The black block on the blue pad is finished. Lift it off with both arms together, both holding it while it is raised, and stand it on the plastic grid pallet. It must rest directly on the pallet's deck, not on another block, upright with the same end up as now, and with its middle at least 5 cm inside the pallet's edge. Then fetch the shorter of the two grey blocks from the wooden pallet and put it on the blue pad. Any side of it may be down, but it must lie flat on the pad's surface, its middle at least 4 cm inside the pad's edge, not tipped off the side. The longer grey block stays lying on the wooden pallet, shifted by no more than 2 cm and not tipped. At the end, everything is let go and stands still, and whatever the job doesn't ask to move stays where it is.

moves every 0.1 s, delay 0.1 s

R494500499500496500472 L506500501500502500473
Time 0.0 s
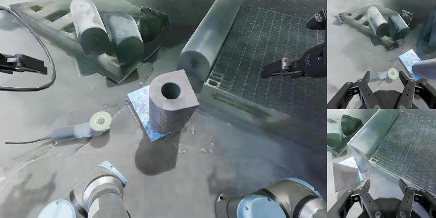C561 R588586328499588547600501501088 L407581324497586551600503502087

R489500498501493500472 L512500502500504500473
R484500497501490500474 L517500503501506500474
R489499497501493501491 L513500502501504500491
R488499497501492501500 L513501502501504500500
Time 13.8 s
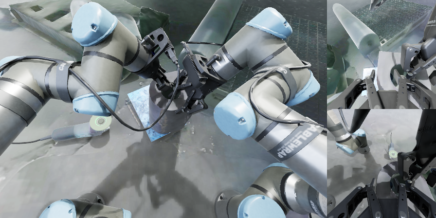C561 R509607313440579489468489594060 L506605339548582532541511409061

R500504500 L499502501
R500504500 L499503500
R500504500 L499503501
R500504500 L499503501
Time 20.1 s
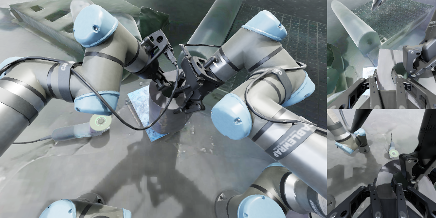C561 R509608313441580488468490594048 L505606339547582531541510409048

R498485500 L501485501
R498487500 L501487501
R498490500 L501490501
R498493500 L501492501
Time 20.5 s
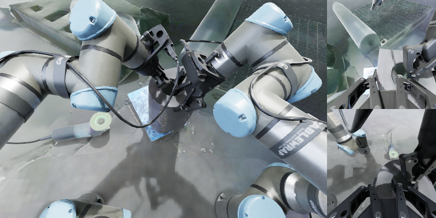C561 R509605313441580488468490594048 L505603339547582531541510409048

R498495500 L501494501
R498495500 L501494501
R498495500 L501494501
R498495500 L501494501
R498495500 L501495501
R498495500 L501495501
R501493500 L503493501
R503491500 L505491501
R506488500 L508488501
R507487500 L510487501
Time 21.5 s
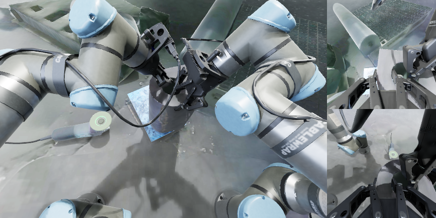C561 R510604313441580488468490594048 L506601339548582531541510409048

R510484500 L512485501
R511483500 L514484501
R512482500 L515483500
R512482500 L515483500
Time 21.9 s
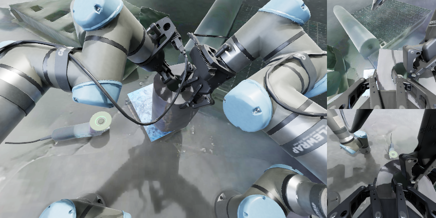C561 R514600313441580488468490594048 L510597339547582531541511409048

R513482500 L515482500
R513483500 L516482501
R513483500 L516482500
R513483500 L515483500
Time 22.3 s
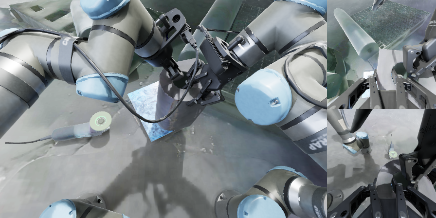C561 R519595313441580488468490594048 L515593339547582531541511409048

R513482499 L515482500
R513482500 L515482500
R513482500 L516482500
R513482500 L515482501
